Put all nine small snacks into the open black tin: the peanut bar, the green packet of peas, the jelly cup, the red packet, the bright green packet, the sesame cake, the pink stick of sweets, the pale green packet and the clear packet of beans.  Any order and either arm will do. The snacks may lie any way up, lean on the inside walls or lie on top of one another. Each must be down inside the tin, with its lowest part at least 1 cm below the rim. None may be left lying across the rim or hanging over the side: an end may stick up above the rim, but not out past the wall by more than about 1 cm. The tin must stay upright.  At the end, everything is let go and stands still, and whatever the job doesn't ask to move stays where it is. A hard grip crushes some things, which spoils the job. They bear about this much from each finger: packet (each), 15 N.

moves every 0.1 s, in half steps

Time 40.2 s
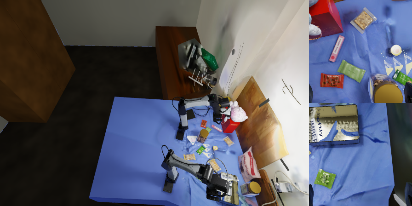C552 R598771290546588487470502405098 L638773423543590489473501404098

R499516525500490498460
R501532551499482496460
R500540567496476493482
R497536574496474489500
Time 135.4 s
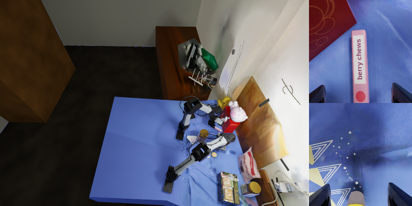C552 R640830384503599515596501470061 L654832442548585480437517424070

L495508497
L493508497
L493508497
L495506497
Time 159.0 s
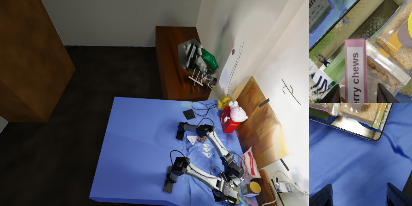C552 R611805291528596504512501401057 L646829315525589461415501447040

L498454502493500497500
L494416509491500494500
L485388526491500494500
L476364540491500494500
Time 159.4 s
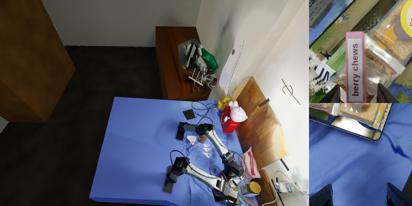C552 R611805291528596504512501401057 L644823317525589462415501447040

L471358545493500495500
L468372552498500498500
L482416530
L497438507491500494500
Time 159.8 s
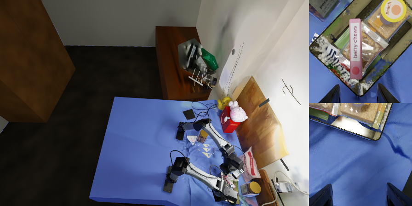C552 R611805291528596504512501401057 L640809324524590464415501447040

L502452500491500494500
L502458502491500494500
L502456502491500494500
L500458502492500493500
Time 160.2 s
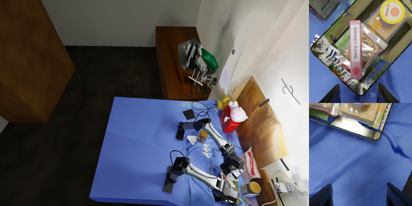C552 R611805291528596504512501401057 L640809324524590463415501447040

L502462502493500495500
L502476500
L502490500
L502496500
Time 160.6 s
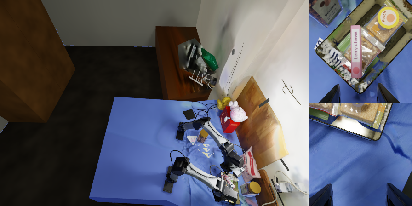C552 R611805291528596504512501401057 L640804324526588461415501447040

L502496500
L502496500
hold
hold
hold
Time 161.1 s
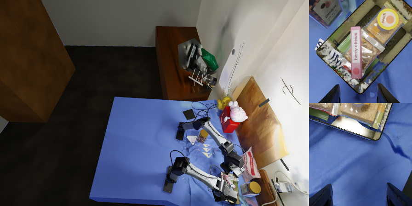C552 R611805291528596504512501401057 L640804324526588460415501447040

hold
hold
hold
hold
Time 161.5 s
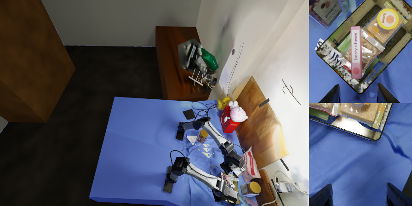C552 R611805291528596504512501401057 L640804324526588460415501447040

hold
hold
hold
hold
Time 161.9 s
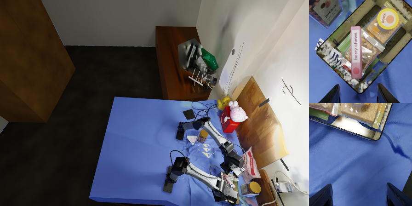C552 R611805291528596504512501401057 L640804324526588460415501447040

hold
hold
hold
hold
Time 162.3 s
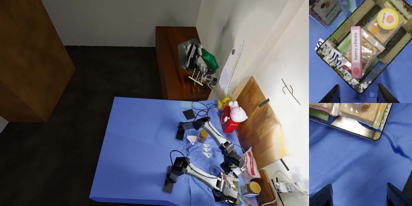C552 R611805291528596504512501401057 L640804324526588460415501447040

done
